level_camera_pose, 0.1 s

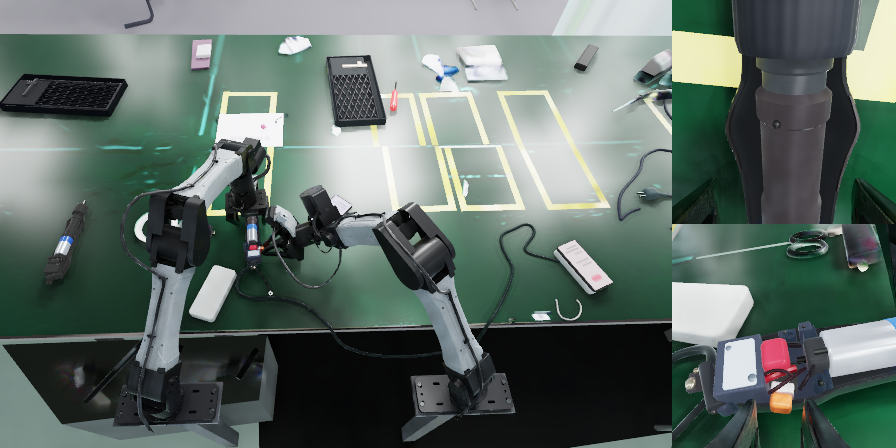R -153 861 515, -90 43 -11, -3 19 98, 23. L -208 878 608, 1 100 -6, 99 0 16, 63. Camera 903, 2 82 57, 100 -2 0
R462715379410543489497519598023 L448719402501600494599500516063

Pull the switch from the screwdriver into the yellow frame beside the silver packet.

R462715379410543489497519598022 L448720402501600494599500516063
